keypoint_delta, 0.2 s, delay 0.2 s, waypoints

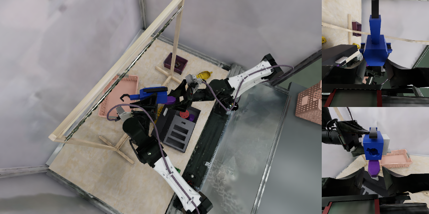R 44 700 253, -99 -8 -8, -10 25 96, 61. L -31 646 238, 6 26 96, -2 -97 26, 62. Camera 1007, 0 95 31, 100 0 0

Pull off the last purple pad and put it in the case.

R500499500500497506501496498 L501500500499539489497461511
